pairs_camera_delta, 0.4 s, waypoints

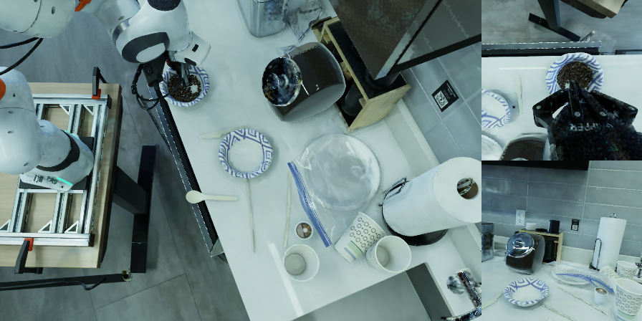R -167 -236 1133, -1 32 95, -34 -89 30, 7. Camera 1071, 0 -30 -95

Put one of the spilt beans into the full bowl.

position x=-3 y=+1 z=+21 rotation rx=+1.5 ry=+1.1 rz=+0.7 grip=-7
